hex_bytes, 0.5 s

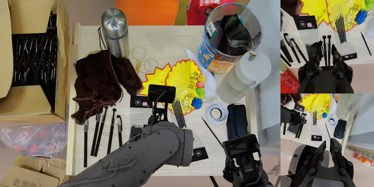R 228 856 39, -18 74 65, 96 0 27, 12. L 61 943 115, 2 96 28, 100 1 -9, 27. Camera 977, 0 98 22, 100 0 0

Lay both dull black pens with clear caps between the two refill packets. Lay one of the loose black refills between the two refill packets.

8007FC7FF80780180AE7D7CC8088A68197DD7DDFFF
